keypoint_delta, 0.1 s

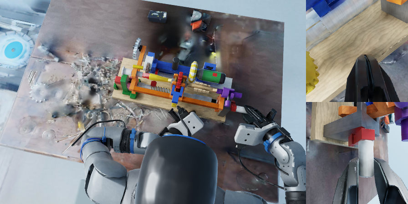R 260 768 227, -39 50 78, 13 -80 58, 17. L 121 834 238, 55 42 72, 67 30 -68, 0. Camera 859, 0 95 31, 100 0 0

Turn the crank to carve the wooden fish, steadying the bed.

R502491513500484510496510491 L495514491496521486498521488
